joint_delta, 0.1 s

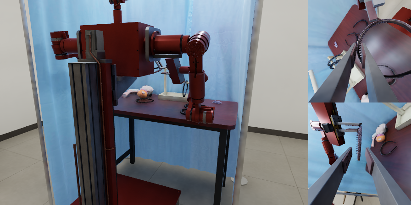R joints 109 -89 -89 -113 65 70 28, 387 -78 266, 53 84 -9, 24 -25 -94, 29. L joints -7 106 100 21 -49 -105 -75, 474 -32 286, -8 -58 -81, -66 64 -39, 10. Camera -867 -548 387, 89 38 -25, 39 -92 0

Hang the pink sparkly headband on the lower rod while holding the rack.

R503460474528460469500501 L500500500500500500500490
